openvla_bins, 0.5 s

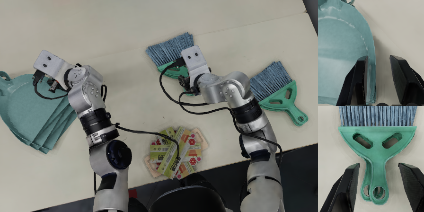R 83 -87 934, -26 -28 92, 90 -41 13, 48. L -279 -76 882, -68 -13 72, 44 -86 25, 27. Camera 937, 0 -27 -96

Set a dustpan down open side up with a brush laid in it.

127 132 142 129 128 128 147 129 132 142 127 130 129 82
